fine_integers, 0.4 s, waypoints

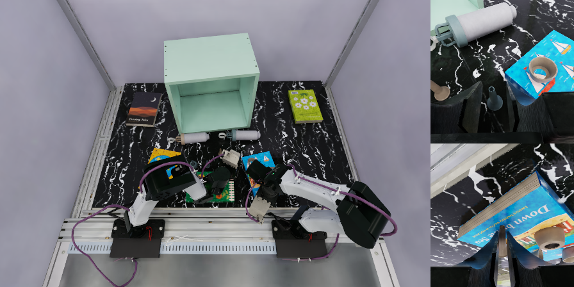R 155 -211 33, 8 -3 -100, 51 86 2, 9. L 285 -76 41, 86 -49 -17, -50 -87 -1, 30. Camera -170 -14 957, 51 3 -86, 1 -100 -2
15503,-21146,3260,8032,29490,-116,888,28495,-7598,4114,21102,-5721,17817,3014

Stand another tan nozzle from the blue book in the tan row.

15255,-21544,7491,8027,29511,-332,236,28218,-7284,10578,21735,-5323,17332,5602
